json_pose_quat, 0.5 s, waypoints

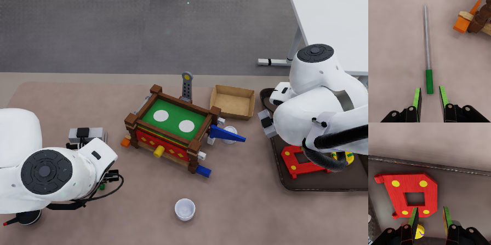R 506 -384 57, 6 -26 -96, 98 21 0, 46. L 359 190 55, 42 7 -90, 15 -99 -1, 34. Camera 12 -52 743, 63 2 -78, 3 -100 0
{"right": {"position": [0.506, -0.384, 0.057], "rotation": [0.103, 0.623, 0.771, -0.084], "gripper": 0.046}, "left": {"position": [0.359, 0.190, 0.055], "rotation": [0.019, -0.973, -0.072, -0.217], "gripper": 0.034}}

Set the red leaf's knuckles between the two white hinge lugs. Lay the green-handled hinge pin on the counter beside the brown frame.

{"right": {"position": [0.510, -0.392, 0.023], "rotation": [0.104, 0.623, 0.771, -0.083]}, "left": {"position": [0.373, 0.192, 0.020], "rotation": [0.018, -0.974, -0.070, -0.217]}}
